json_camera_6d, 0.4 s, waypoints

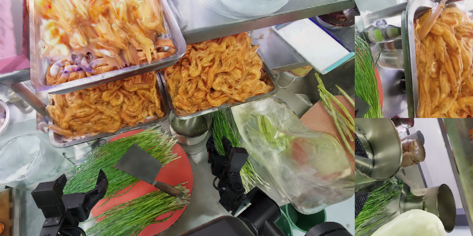R 155 82 880, -4 -61 80, 98 12 14, 42. L -281 162 690, -10 -48 87, 99 -12 4, 103. Camera 1029, 0 -44 -90
{"right": {"position": [0.155, 0.082, 0.880], "rotation": [0.180, -0.787, -0.590, 0.983, 0.119, 0.140], "gripper": 0.042}, "left": {"position": [-0.281, 0.162, 0.690], "rotation": [-0.083, -0.867, -0.491, 0.992, -0.120, 0.043], "gripper": 0.103}}

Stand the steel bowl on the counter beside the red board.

{"right": {"position": [0.146, 0.079, 0.900], "rotation": [0.240, -0.777, -0.582, 0.970, 0.214, 0.114], "gripper": 0.050}, "left": {"position": [-0.281, 0.162, 0.690], "rotation": [-0.083, -0.867, -0.491, 0.992, -0.120, 0.043], "gripper": 0.103}}
